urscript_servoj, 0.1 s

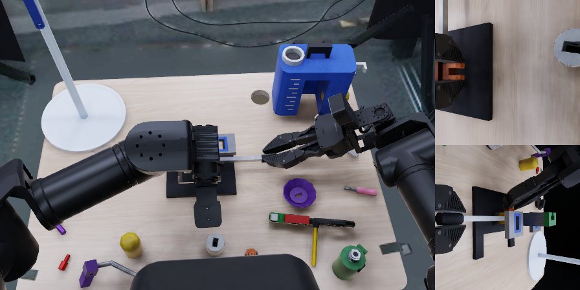R joints -37 -36 32 -59 -18 -5 81, 524 -148 53, 1 86 -51, 100 -1 0, 18. L joints -65 23 -75 -91 -52 -24 -85, 488 13 52, 42 0 -91, 0 100 0, 25. Camera 19 0 906, 54 -3 -84, -5 -100 0
servoj([-0.6458, -0.6208, 0.5588, -1.0345, -0.3089, -0.0805, 1.4165]) # right
rq_move(212) # right
servoj([-1.1309, 0.3952, -1.3091, -1.5917, -0.9087, -0.4212, -1.4787]) # left
rq_move(196) # left

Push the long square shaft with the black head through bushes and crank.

servoj([-0.6428, -0.6142, 0.5626, -1.0492, -0.3080, -0.0676, 1.4063]) # right
rq_move(255) # right
rq_move(255) # left
